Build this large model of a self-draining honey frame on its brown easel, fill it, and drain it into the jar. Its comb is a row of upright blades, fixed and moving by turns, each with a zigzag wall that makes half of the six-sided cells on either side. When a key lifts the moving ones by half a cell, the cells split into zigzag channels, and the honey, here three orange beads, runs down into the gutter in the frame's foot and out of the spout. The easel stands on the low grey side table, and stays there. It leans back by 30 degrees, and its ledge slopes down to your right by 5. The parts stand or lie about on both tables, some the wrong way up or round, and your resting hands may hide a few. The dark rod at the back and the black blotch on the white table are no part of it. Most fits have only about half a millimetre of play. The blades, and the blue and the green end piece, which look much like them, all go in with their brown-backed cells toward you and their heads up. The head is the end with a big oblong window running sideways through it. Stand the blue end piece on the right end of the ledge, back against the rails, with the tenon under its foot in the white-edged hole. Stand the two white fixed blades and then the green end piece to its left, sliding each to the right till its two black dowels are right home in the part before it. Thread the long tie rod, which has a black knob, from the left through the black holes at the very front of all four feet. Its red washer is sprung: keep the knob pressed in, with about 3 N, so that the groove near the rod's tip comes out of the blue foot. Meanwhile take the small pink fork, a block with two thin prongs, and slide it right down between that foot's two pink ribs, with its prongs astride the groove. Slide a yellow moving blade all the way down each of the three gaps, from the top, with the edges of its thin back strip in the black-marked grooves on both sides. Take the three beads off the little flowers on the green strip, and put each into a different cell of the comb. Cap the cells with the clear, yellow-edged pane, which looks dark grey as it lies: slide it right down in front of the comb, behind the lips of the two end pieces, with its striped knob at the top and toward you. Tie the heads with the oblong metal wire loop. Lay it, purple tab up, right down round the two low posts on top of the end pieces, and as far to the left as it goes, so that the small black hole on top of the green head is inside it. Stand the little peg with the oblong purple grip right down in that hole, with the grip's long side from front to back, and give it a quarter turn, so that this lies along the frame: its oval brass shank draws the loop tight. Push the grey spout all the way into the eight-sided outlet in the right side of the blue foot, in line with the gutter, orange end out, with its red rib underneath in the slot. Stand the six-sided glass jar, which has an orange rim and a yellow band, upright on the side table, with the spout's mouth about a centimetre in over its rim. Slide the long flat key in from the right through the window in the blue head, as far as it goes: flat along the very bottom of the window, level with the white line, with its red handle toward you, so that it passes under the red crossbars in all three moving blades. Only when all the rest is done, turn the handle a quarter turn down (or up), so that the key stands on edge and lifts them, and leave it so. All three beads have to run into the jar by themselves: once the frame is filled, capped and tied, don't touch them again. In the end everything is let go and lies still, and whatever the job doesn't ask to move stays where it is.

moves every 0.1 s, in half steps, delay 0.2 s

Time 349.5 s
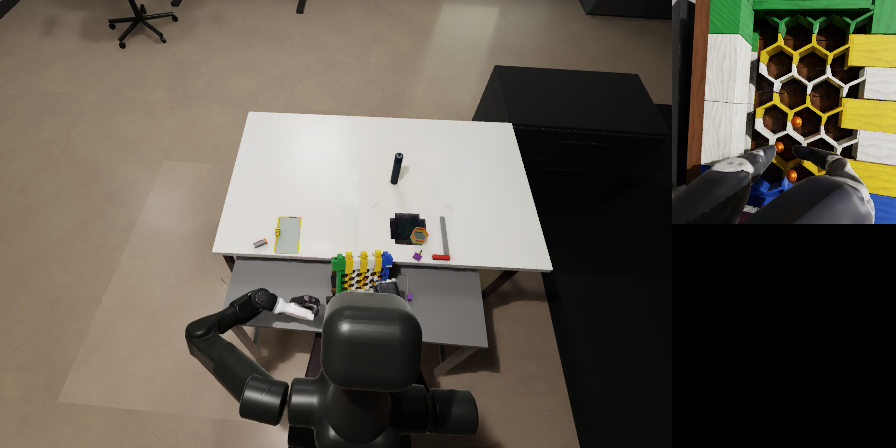C558 R541813376461561569491423563015e575811271 L492819362573519566555542428000e410770315

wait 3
R503490488 L486484503498496496500
R506480476498500498500 L470468506496490494500
R511478461500496494500 L467456520491480491540
R517484451501492488500 L472454532489470489540
R531500450500488476513 L476458538489466487525
